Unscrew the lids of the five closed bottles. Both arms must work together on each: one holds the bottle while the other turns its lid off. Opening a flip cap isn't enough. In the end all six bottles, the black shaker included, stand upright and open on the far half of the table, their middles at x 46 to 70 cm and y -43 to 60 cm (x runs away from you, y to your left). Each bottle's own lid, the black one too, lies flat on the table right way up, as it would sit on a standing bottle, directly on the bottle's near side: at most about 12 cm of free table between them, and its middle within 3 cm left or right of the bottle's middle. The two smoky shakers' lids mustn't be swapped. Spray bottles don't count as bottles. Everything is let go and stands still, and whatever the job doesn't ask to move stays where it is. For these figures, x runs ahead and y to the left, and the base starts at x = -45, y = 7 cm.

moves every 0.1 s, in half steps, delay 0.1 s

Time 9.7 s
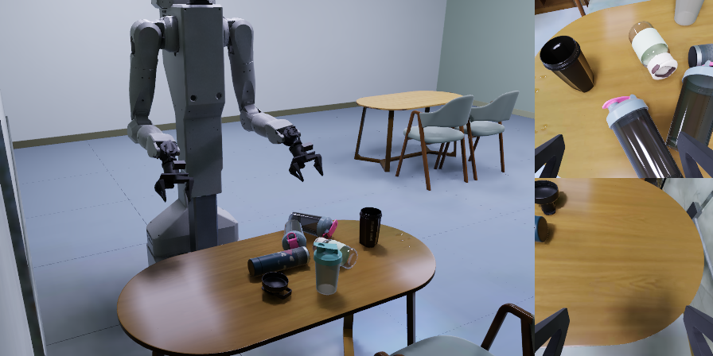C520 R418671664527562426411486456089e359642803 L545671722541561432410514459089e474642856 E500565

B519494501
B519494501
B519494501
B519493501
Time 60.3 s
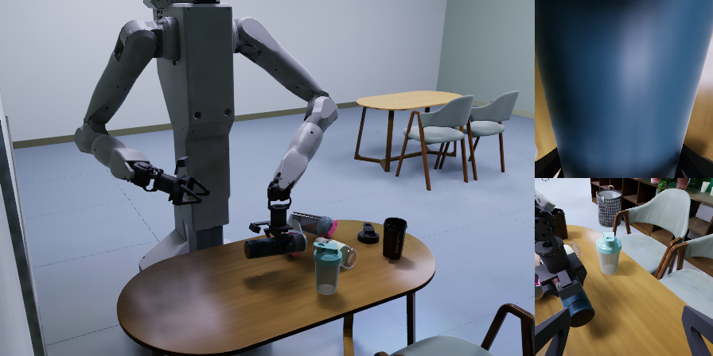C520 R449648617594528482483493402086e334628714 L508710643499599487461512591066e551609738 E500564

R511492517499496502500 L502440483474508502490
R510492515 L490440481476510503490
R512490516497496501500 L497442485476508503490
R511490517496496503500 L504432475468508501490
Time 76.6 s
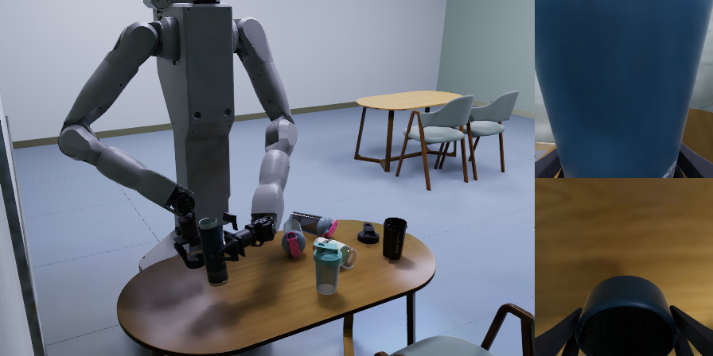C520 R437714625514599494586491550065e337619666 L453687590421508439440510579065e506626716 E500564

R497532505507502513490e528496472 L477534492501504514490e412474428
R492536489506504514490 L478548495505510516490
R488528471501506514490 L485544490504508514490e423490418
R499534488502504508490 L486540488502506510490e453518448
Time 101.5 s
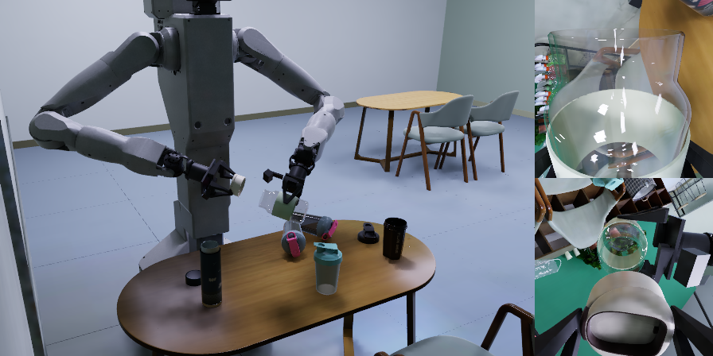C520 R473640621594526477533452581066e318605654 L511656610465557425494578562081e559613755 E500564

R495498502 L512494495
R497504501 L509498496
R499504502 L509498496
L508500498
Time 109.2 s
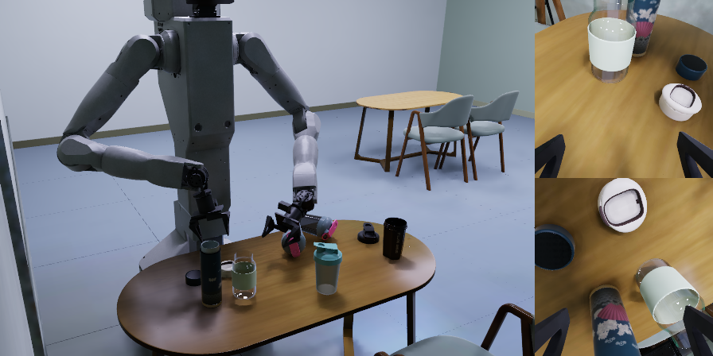C520 R454689626526596487596474499088e336626659 L505703646446543428417487555089e537632784 E500564

R475472482502522488500 L512496563516486491500
R477470483502520488500 L519500567519486490500
R478466482504522484500 L528502571522482489500
R480470487503518486500 L522496561518486492500
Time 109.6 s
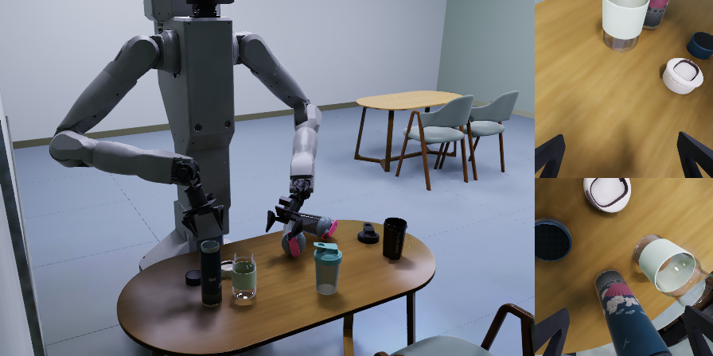C520 R451681621534593483591463483088e329623661 L508702657458556429410487542089e539627795 E500564

R474472484505520487500 L520498565519486490500
R475466482507522483500 L526500570522482489500
R481472485505518487500 L515496560516486491500
R477472483505518487500 L517500566519486490500
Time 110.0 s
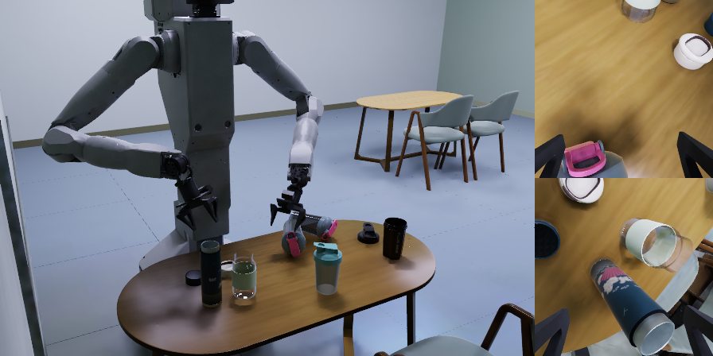C520 R448673617542588480583454469088e323620663 L513700669471568433405488530089e542620805 E500564

R478466482507522483500 L524500570522482489500
R480472487508518486500 L515496560517486493500
R476474485508516486500 L515500565518488492500
R481470485508518484500 L520500565519486490500
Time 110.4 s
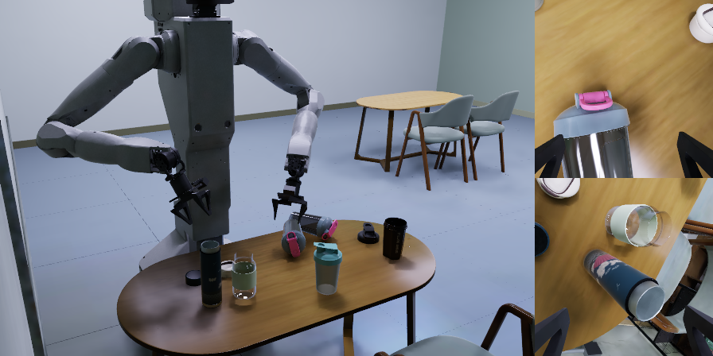C520 R445665613549584477572446456088e318616666 L518700681483578439402492517089e543614812 E500564

R480474487507516488500 L515498560518486492500e490480536
R487488495504508493500 L509502539512492495500e490490522
R490492497504506493500 L505502530509494496500
R489490494506508492500 L502502530508494498500
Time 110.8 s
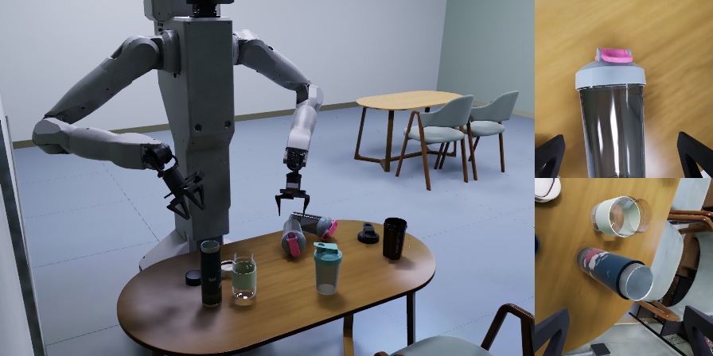C520 R442659610554580475562442448088e314614668 L522699691492585447400496508089e543610818 E500564

R489488492504508493500 L509496525507492495500
R490490493503506495500 L506502526509494496500
R494494499505506496500 L504504522506496497500
R495496497502504496500 L506500514504496497500
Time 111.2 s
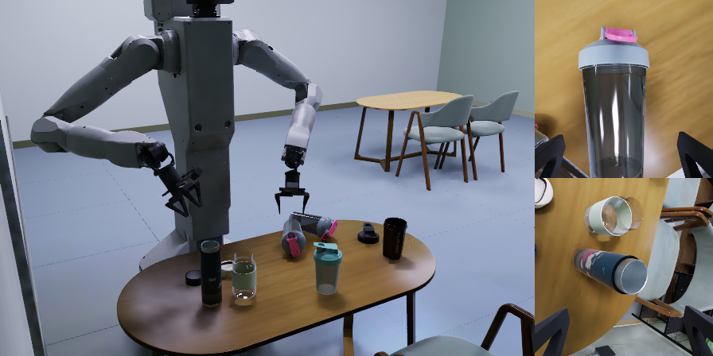C520 R441656608557578475557441443088e312613669 L522699695496587451400498504089e542608820 E500564

R495496497502504496500 L508500515504496497500e511486501
R495494497503504495500 L508500515504496497500e513484500
R493494496503504495500 L510500515505498496500
R494500499 L507500508
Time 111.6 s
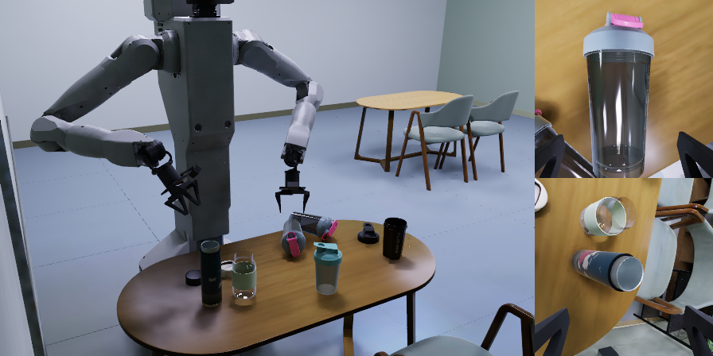C520 R440654607559577474553440440088e312613670 L523699698499589454400499501089e543606821 E500564

R497504501
R499504502
hold
hold
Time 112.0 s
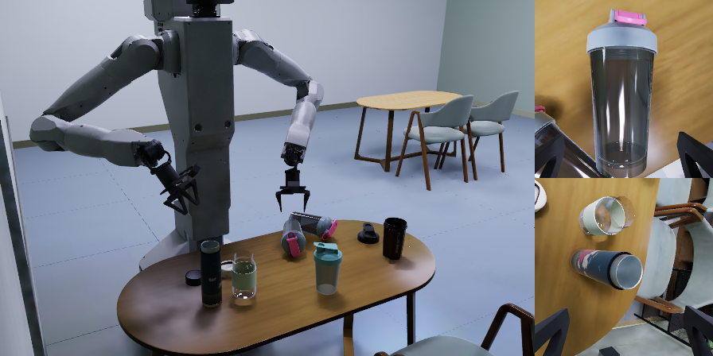C520 R440654607559576474552440439088e311613670 L524698699500589454400500500089e544606821 E500564

L503506499504500502500
L501510498507500504500
R500504500500500500471 L504520493517504507500
R500504500500500500471 L508526489522506510500e525520452
R500504500500500500484 L515530481526506514500e534522436
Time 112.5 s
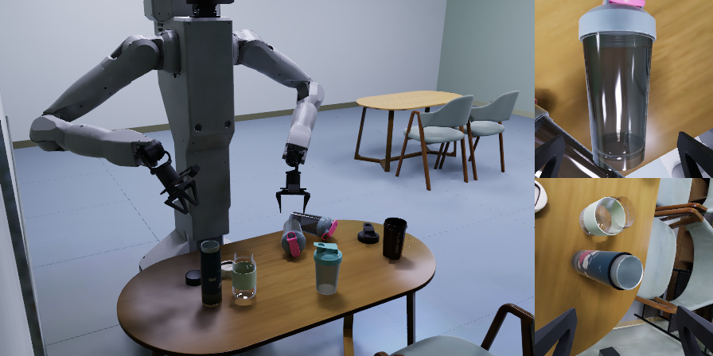C520 R440654607559577474552440439068e311613670 L523701701495593464400496502089e545607818 E500564

L518532478531506514500
L525538479534506513500e542520416
L520540475531506514500e569498396
L506546480526506514500e572488395
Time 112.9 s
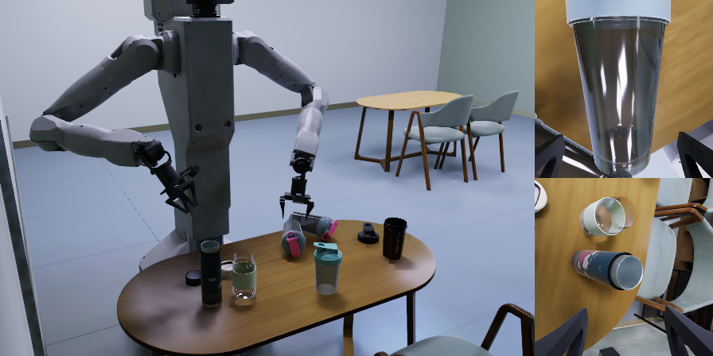C520 R440654607559577474552440439059e311613670 L525707699487597481401487503089e549611808 E500564

L514554482524506510500e563492398
L522566484520504506500e552496407
L518572483514502503500e538504416
L514568478508502502500e528508426
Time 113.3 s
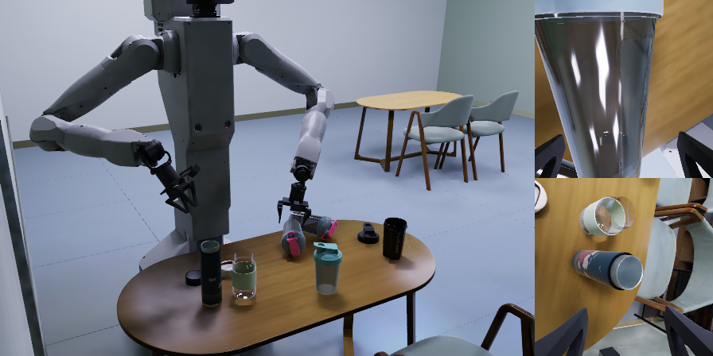C520 R440654607559576474552440439059e311613670 L522714699480598490402481505089e554611799 E500564

L510562478e519510438
R500502500499500497500 L509544480e516506454
R502502501497498494500 L508520477
R504502505495498484500 L509502480
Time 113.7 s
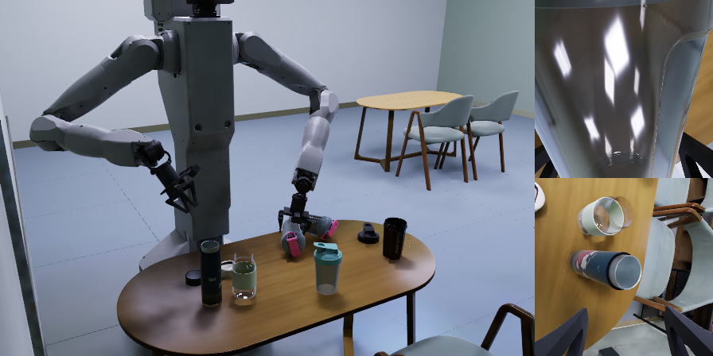C520 R440654607560575474551438440059e311613671 L522724699480598495402480505089e558611790 E500564

R506502506494498477500 L504502488
R505506512502502471500 L500504496500498500460e518488483
R508506515509506466500 L501504498500498500460e522484480
R509508514515512467500 L507498490498500499460
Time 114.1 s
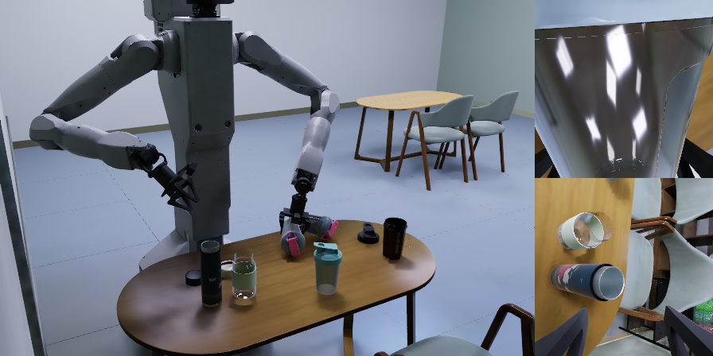C520 R442651608573562472538428442059e309613677 L522724697479598494402480504078e559611788 E500564

R508510515520514470500 L513498489496500498460
R511504513524514472500 L502504501500500500460
R510502510525514475500 L496506507e518486483
R511500508527514476500 L495504504e522482480
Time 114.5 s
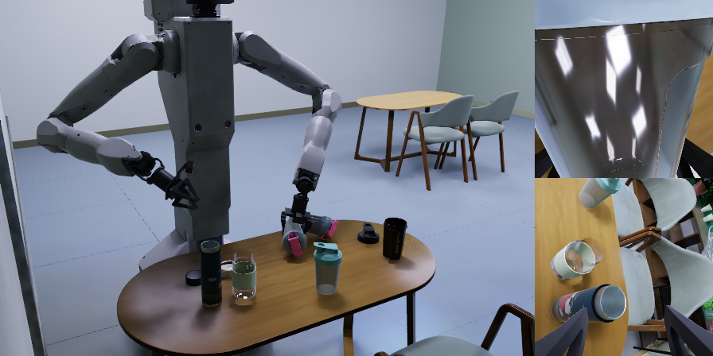C520 R444651610582550472518432429059e310619687 L523723696480598492402480505078e561609786 E500564

R510500507528514477500 L506498492
R510500507529514479500 L509494491
R510500507530514482500 L498496504
R511500508532514483500 L497484505e521476491
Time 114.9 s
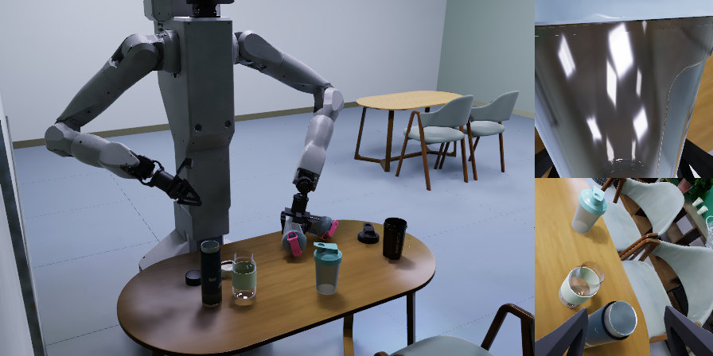C520 R446650611587542473500446416059e314625694 L523722695480598492402480504078e563607785 E500564

R510500507533514481500 L496474507e527468492
R510502507533514481500 L501456489496502500490
R510504507534514484500 L509450475492504498490
R511502508533512486500e525526525 L499454468488514498490
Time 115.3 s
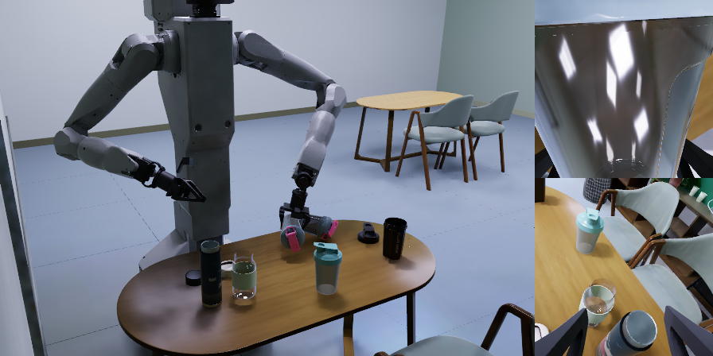C520 R448649612589537474486468406059e319630700 L522716696479598492402480506078e566603784 E500564

R510498507533512486500e525524525 L491460461483522498490
R509498505533512486500 L487460448480526499490e523476469
R509498505533512486500 L485460440478526499490e523476465
R508502506521506491500 L492470451483518498490
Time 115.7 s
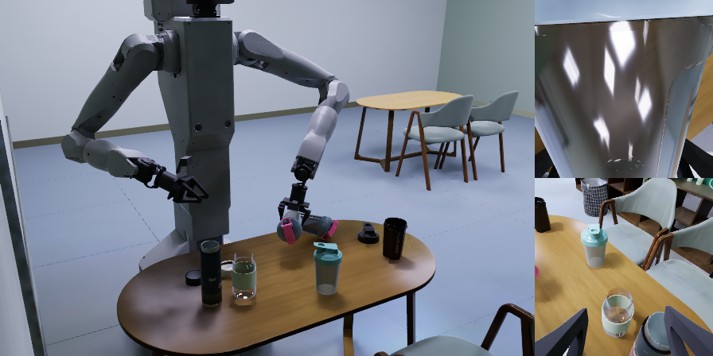C520 R449648613590534474475492403059e325634705 L521709688479597485404482523078e569599782 E500564

R508502506521506491500 L498466444480518496490
R506500506528510490500 L492466443478524495490
R505500503520508492500 L485478465485518499490
R508502506521508491500 L486474458485518499490
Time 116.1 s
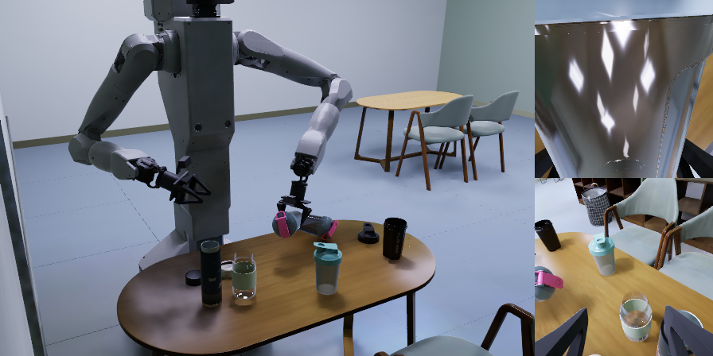C520 R451647614591532475470511405059e330637709 L521702678479595475408490539078e571597778 E500564

R508500506529508488500 L484470449480524496490e515486467
R505500503520508492500 L487474457483518498490
R509500505520508492500 L486466450481518497490
R509500505528510490500 L488464442476524494490
